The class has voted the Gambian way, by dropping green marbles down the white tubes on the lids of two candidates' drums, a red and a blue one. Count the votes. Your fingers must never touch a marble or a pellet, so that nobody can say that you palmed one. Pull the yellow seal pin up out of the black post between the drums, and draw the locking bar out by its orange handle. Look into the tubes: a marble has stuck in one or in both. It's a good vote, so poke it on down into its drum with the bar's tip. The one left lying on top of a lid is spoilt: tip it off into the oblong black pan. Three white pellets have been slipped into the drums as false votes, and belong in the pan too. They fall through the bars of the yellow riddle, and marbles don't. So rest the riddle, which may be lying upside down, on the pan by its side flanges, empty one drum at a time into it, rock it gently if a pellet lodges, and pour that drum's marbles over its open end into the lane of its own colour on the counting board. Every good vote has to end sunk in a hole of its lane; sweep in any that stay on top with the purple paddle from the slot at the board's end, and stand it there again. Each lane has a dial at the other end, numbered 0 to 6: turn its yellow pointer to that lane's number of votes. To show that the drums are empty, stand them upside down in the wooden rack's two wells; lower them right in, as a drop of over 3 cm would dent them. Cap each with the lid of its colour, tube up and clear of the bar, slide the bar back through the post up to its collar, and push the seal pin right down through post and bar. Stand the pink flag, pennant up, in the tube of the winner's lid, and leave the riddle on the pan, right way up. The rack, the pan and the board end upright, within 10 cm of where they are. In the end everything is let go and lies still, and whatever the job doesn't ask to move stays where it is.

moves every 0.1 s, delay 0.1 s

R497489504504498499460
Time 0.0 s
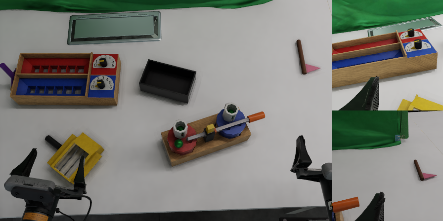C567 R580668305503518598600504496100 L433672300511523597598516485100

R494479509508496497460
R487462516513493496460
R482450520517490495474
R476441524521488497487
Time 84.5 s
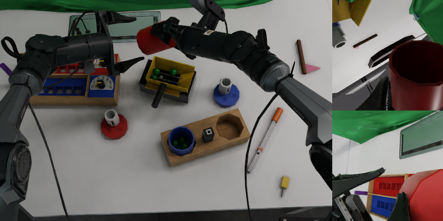C567 R494658367430549552562578508064 L476659365578543544486443581084

R563518468502473469490 L503521487516525526500
R563522460502470466490 L508523489517526527500
R556527450501469465490 L511526490516527528500
R550529444500469465490 L511526490516527528500
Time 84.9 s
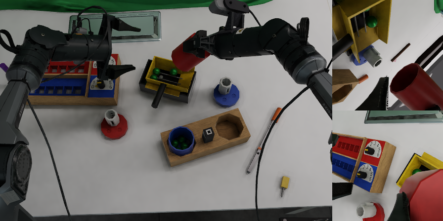C567 R514663359437570535578555531064 L476663361574559533524431568084

R542531436500470465490 L510526491517527528500
R537533432500470465490 L509526491517527528500
R529534431501472467490 L509526492517527528500
R523534432501473469490 L508526492517526528500
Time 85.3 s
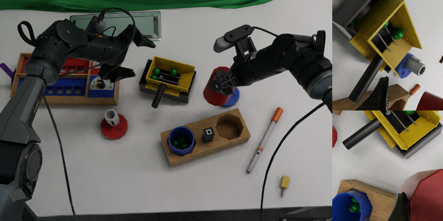C567 R528673340459589519578523558064 L480670357561575525563435542084

R516531453500482479490 L508525493517526528500
R511528473500490488490 L508525495518526528500
R506517490501496495490 L508524497519526528500
R503507497502498498490 L508523498519526528500
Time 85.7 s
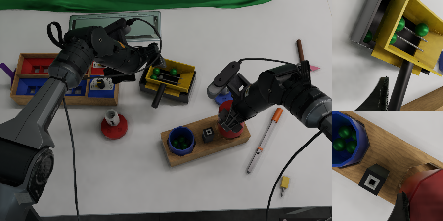C567 R533683326476596512568507573064 L483676354542588523589455508084

R502502499 L508523498518525527500
R503501498 L507524497517524526500
R503501497 L505521498513519520500
R503501497 L504517499510514515500
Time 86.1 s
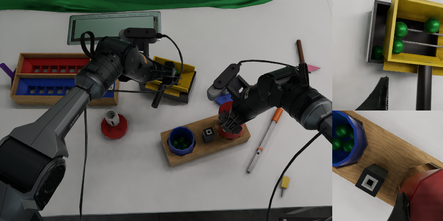C567 R533684326477596513568506573064 L486681352523592531596484476084

R502500498 L502512500505508509500
L501509501503504505500
L500508501
L500507501
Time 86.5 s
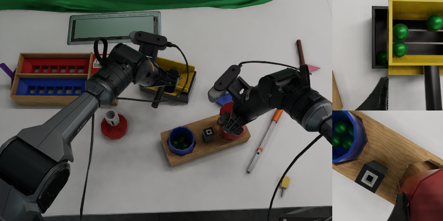C567 R533684325477596514567505574064 L486683352517592535594495467084

L501507501
L501507501
L501506500
L501504500
